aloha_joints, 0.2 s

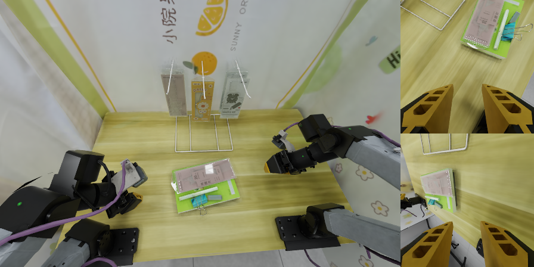R joints 4 67 42 -61 -35 -1, 172 -222 103, 2 58 -82, 12 -81 -57, 41. L joints -18 35 32 -61 21 34, 127 226 111, 28 -47 -84, -85 -53 2, 43. Camera -14 54 620, 56 -7 -83, -7 -100 3
[-0.315, 0.615, 0.561, -1.059, 0.372, 0.601, 0.46, 0.078, 1.162, 0.733, -1.059, -0.607, -0.011, 0.44]

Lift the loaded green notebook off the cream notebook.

[-0.519, 0.580, 0.445, -0.904, 0.363, 0.511, 0.45, 0.172, 1.182, 0.616, -0.875, -0.745, 0.096, 0.43]
